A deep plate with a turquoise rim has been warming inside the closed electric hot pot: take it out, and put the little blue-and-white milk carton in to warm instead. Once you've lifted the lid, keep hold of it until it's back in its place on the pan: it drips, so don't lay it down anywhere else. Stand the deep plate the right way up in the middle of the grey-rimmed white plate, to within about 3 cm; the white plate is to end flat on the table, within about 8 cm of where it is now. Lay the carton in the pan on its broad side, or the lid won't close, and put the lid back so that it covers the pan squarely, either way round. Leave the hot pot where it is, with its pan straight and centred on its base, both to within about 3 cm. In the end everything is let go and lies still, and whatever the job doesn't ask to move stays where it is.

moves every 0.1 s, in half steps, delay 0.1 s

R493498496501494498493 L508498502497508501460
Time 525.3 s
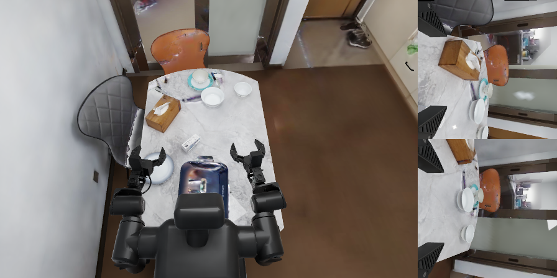C560 R545755400481526595598499520108e564786276 L431765397510530595599499490108e424790269

R486498493501488498492 L513494504494516504460
R478498485500480496494 L516488508492524507460
R474496481501474494500e566484492 L522486511488530510460e417476571
R473496478502472492500e578478491 L522486511486532511460e409466582
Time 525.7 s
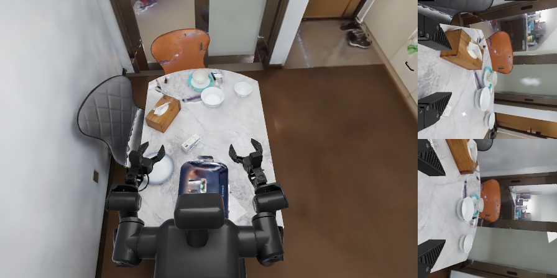C560 R538754397467525591594497535101e570785275 L438764397527537589596500471063e414787279

R477502478500474491500 L514484511486530511461
R471504473497472492500 L520484510482530509474
R470502470498470495500 L524486510480530508487
R472504466498470495500e561470481 L514486511480526510495
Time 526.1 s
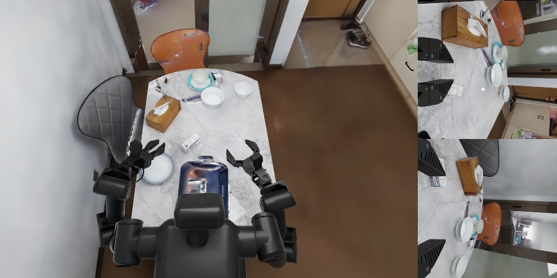C560 R533754392452527583586494551101e581781273 L443762397542549577587501451027e399778293

R474508463498472495500e562468479 L511492510477526511500
R476510457498472495500 L514494509475524510500
R474512454495470496500 L522496504473524509500
R476514453495470496500 L517496506472520511500
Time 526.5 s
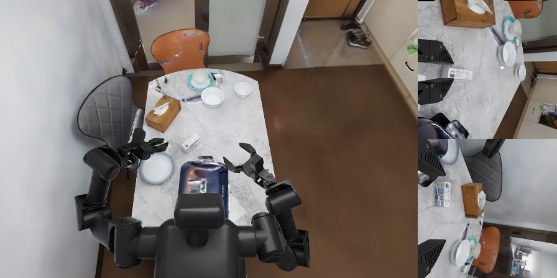C560 R526754384436530571572492569101e591775270 L448761398552563557576496435025e382758307

R476512453497470496500 L520498501470520512500e472380562
R478514449496470498500 L513500500469516514500
R479514447495470497500 L512502497466512515500
R482514445495472497500e537468484 L512504493464510514500
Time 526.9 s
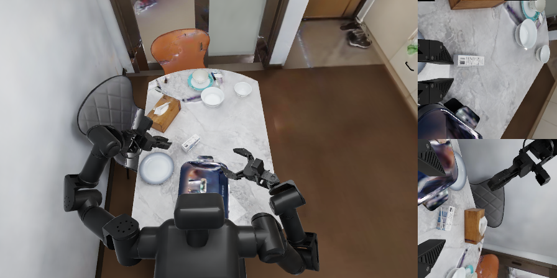C560 R520756373422532553554493584101e598770266 L453761396553578534567486427025e378736319

R481512444496472498500e535466484 L507506495466506515500
R484516441495470497500 L508508493465504516500
R485514439494470499500 L506508492465502516500
R489512441496470500500 L503508490465498516500
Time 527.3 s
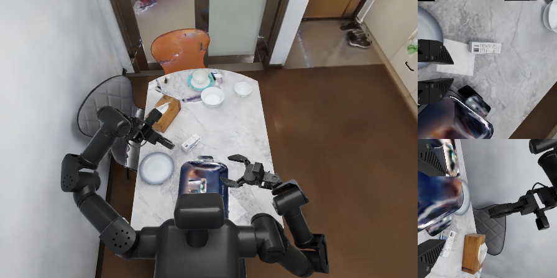C560 R515758361412534534534495594101e604765264 L456763393547588509565473429025e384715329

R491512446496474500500 L500510491470496516500
R496510467496484500500 L495508497480496513500
R496506471496486500500 L495506497484496510500
R494506471497486501500 L496506494482496509500
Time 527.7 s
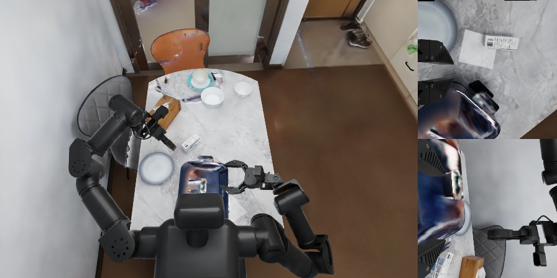C560 R514760351408534518519497598101e606762263 L457764391539592492568465436025e394701336

R495506473497486501500 L499506493484496510500
R497506479497490501500 L495506496488496510500
R496504485498492499500 L497504496490496506500
R496504485498492499500e511488501 L499504497491496505500
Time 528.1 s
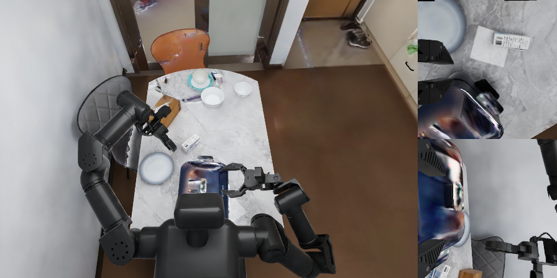C560 R513760347407534510510499599101e607761263 L457766390535592483571462441025e401695338

R498504486500492500500 L499504497491498505500
R499506484498492499500 L497504496491498505500
R497506483497494501500 L497504496493496505500e528474502
R498502490 L496502498496498505500e521474499
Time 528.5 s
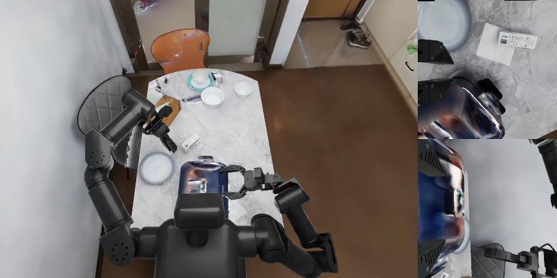C560 R512761344406534505505499600101e608759263 L458766388533592478573460445025e406692340

R500502496 L494500504
L496500503
hold
hold
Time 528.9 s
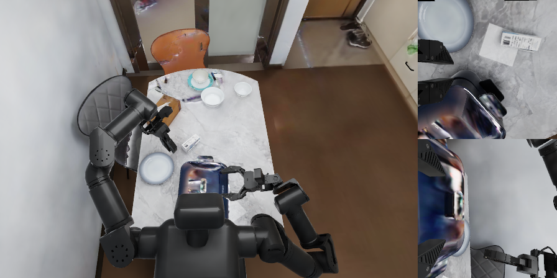C560 R512761343406534504504500600101e608759263 L457767388531592477574461446025e408689340

hold
R483506498
R466510497
R444514491
R440516491
R454512489500496500500
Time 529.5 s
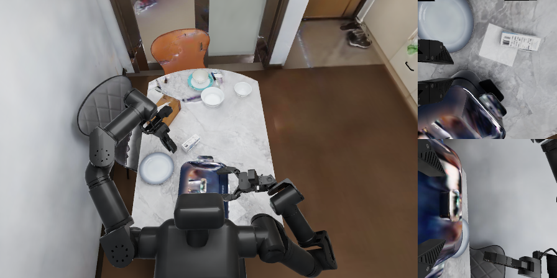C560 R505763342406534505505500600101e608760265 L457766388531592477574461446025e408689340

R463510493
R465512499
R468510498
R474508498e505498522
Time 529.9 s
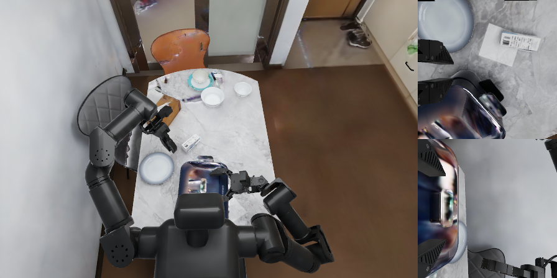C560 R497766342406534504504500600101e607762269 L457766388531592477574461445025e408689340

R480506499e506496521
R483506498
R485506499
R487506500
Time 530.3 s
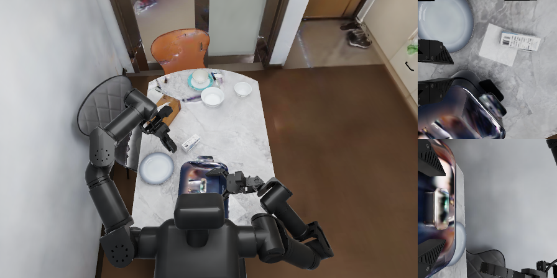C560 R493767341406534503504500600101e607762272 L457766388531592477574461445025e408689340

R487506500
R488504501
R493502501
hold
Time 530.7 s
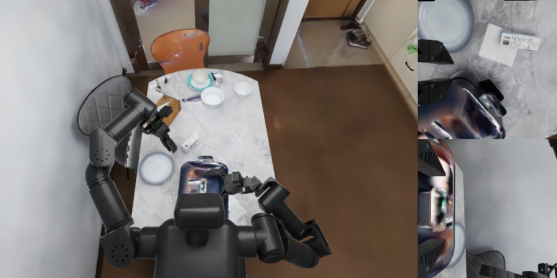C560 R491768341406534503503500600101e607763273 L457766388531592477574461445025e408689340

hold
hold
R499502502498500499460
R500502500498500499460
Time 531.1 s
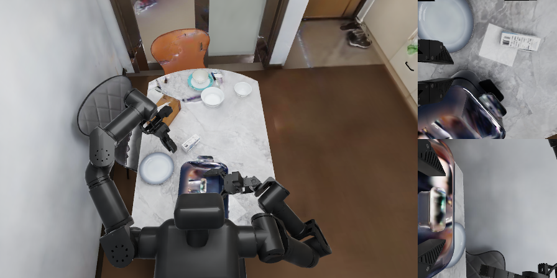C560 R491768341406534503503500600098e607763274 L457766388531592477574461445025e408689340

R500500500500500500460
R500500500500500500460
R500500500500500500460
R500500500500500500460
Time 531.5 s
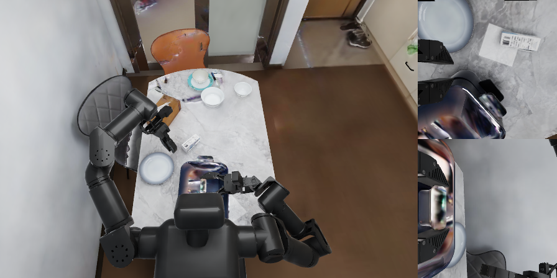C560 R491768342406534503504500600070e607763274 L457766388531592477574461445025e408689340

R501500498500500500460
hold
hold
hold
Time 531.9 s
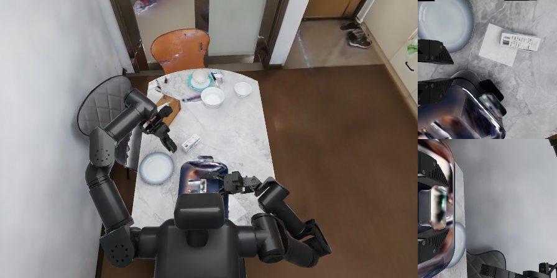C560 R491768342406534503504500600070e607763274 L457766388531592477574461445025e408689340

hold
R500476500
R500452500
R513432504 L509502491497504496500
R530426512 L518502482494510495500e512480497
R536434518 L520506477494512495500e517476497
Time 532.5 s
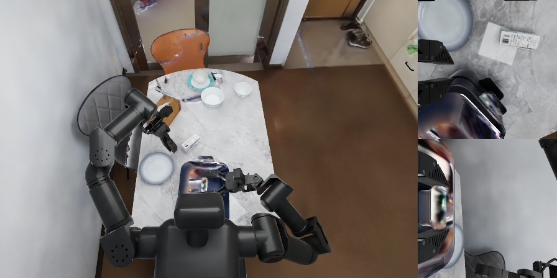C560 R493760341406535502503503600070e607763277 L459766388533591475572459445025e408689340

R548454519 L519508471493514496500
R564472520e521474479 L526508464490518493500
R573484524e521474470 L535508459489522490500
R544492515 L522510473492514494500
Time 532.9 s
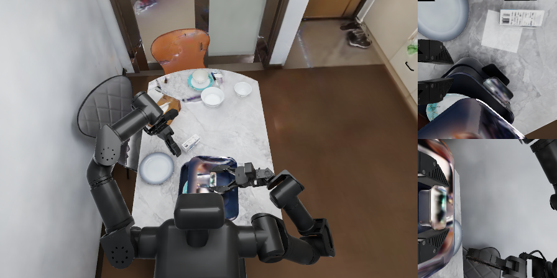C560 R505752345406535502503501600070e610759276 L465767381535587465561451438025e412686340

R543492517 L522510473492512494500e519492502
R557490515 L530508466489516490500e522492504
R572490526 L528508460488520492500
R543492517 L516508477493512496500
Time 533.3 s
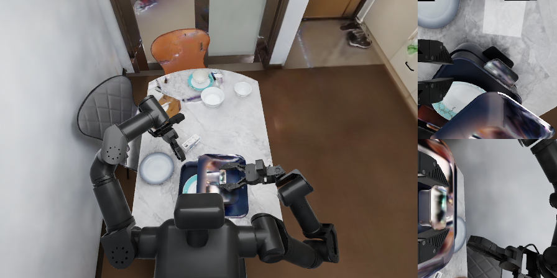C560 R516752348406535502503501600070e612757273 L471768375536582456551443436025e415686341

R544492515 L514508480495510497500
R557488515 L517506479494510495500
R574488527 L521506475492512494500
R546492516 L512506484495508497500
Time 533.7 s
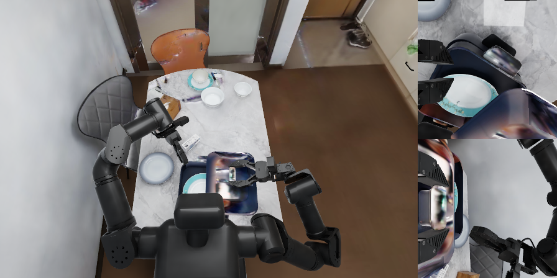C560 R525751350406535502503501600070e612756271 L474768372535580451546440435025e416687341

R544492515 L504504493
R557490515 L499504497
R573490524 L499504497
R544492515 L499504497
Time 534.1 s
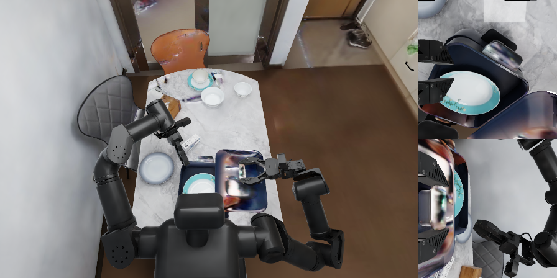C560 R536750353406535503503501600070e613755270 L475769371534579449544439434025e417687342

R540492513 L499502497
R548490512 L499502497
R551490518 L499502497
R540490515 L499502497
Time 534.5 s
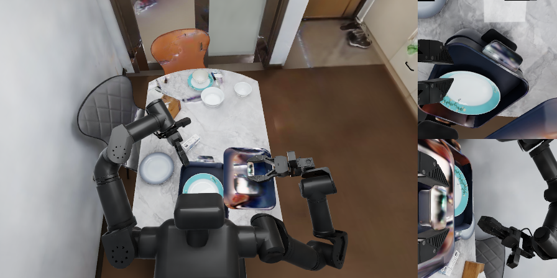C560 R547750356406535503503501600070e614753271 L475769371534579449544439434025e417687342

R529490510 L499502497
R525490508e516476499 L501502498
R521490508e517472497
R519496507
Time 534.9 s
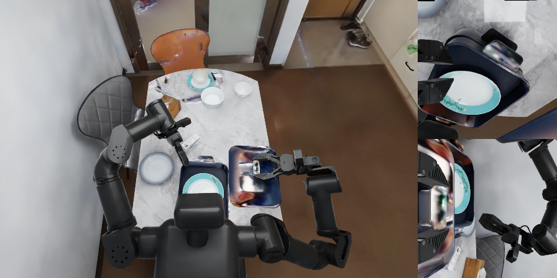C560 R552749358406535503504501600070e616751271 L475769371534579449544438435025e417687342

R516494503
R514492503
R515492505e512480499
R515492505e513476500
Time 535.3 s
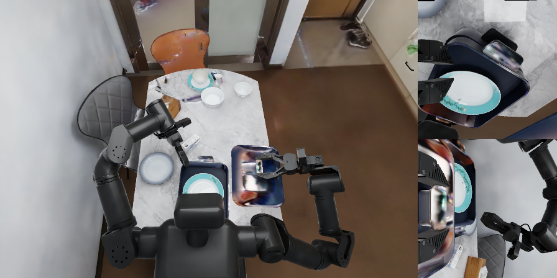C560 R555749359406534503504501600070e617749271 L475769371534579449544438435025e417687342

R510496503
R504496502
R500494500
R500494500
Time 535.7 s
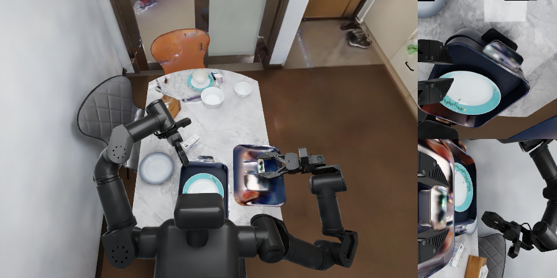C560 R556749359406535503504501600070e619746271 L475769371534579449544438435025e417688342

R498492499
R498492499
R498494499
R500494500
R500494500
R500494500
R500494500
R498494499
R498494499
R500494500
R500496500
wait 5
L507516490
L514532480
L519548465
L520552463
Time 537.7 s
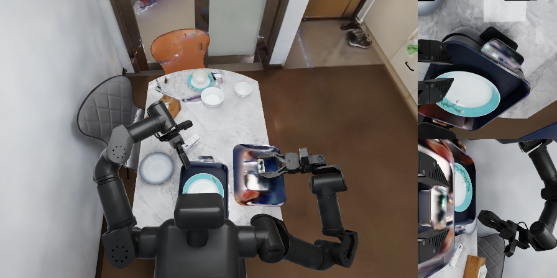C560 R556748359406534503504500600070e619746271 L477775368534579450544439434025e417690343

L513534473
L511528478
L514528480
L513530478
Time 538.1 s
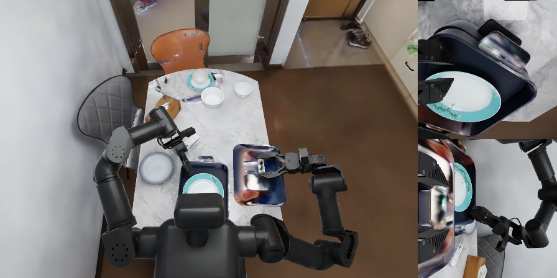C560 R556748359406534503504500600070e619746271 L480781363534579449544439435025e416693343

L511524483
L504514491
L504512493
L505512494
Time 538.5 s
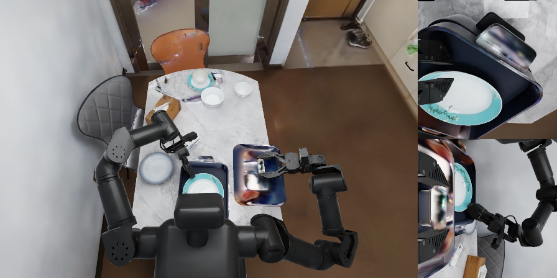C560 R556748359406534503504500600070e619746271 L482785360534579449544438435025e415695344

L505514489
L504512491
L504512491
L505512494
